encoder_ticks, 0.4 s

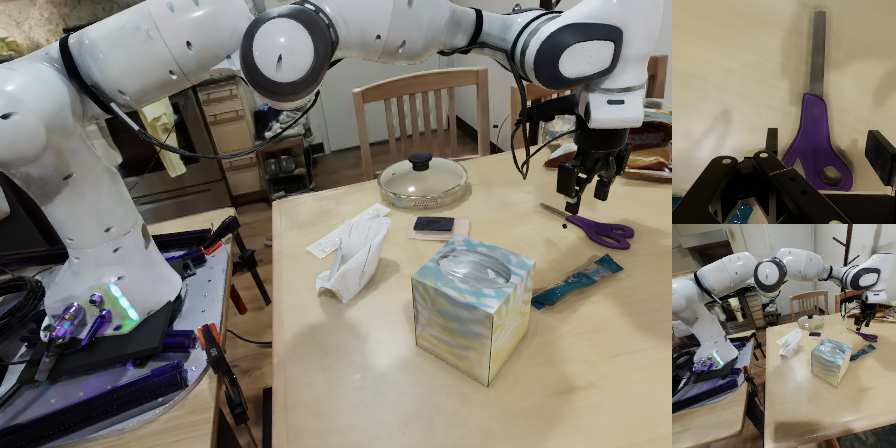R joints 5 79 -20 -32 21 109 69, 799 -28 47, -1 0 -100, 96 27 -1, 67. Camera 316 -590 478, 5 85 -53, 97 -17 -17
2100,2943,1818,1680,2292,3284,2829,67

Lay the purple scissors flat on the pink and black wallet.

2089,2971,1830,1711,2282,3292,2840,58
